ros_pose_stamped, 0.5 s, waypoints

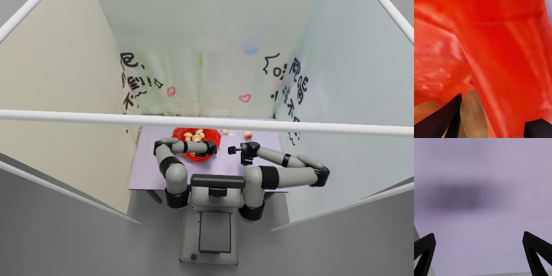R 306 -182 151, 1 -1 -100, 100 -1 1, 89. L 374 120 23, -3 35 -94, -100 -8 0, 42. Camera -198 27 1230, 50 2 -86, 5 -100 0
right_pose: {position: {x: 0.3057, y: -0.1820, z: 0.1511}, orientation: {x: 0.711, y: 0.703, z: -0.002, w: 0.007}}
right_gripper: {position: 0.0891}
left_pose: {position: {x: 0.3745, y: 0.1196, z: 0.0230}, orientation: {x: -0.722, y: 0.668, z: 0.132, w: 0.121}}
left_gripper: {position: 0.0420}

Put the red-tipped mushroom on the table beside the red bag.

left_pose: {position: {x: 0.3744, y: 0.1196, z: 0.0230}, orientation: {x: -0.722, y: 0.668, z: 0.132, w: 0.120}}
left_gripper: {position: 0.0335}
